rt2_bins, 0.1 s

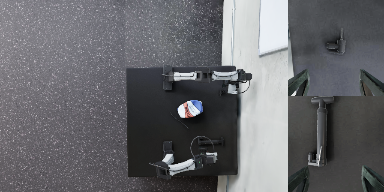R 277 -263 157, 44 5 -90, 9 -100 -1, 70. L 454 234 108, -6 -43 -90, -99 11 1, 69. Camera -175 213 2014, -1 -3 -100, 100 0 -1

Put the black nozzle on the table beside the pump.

0 128 128 128 128 128 128 73 128 128 128 128 128 128 74
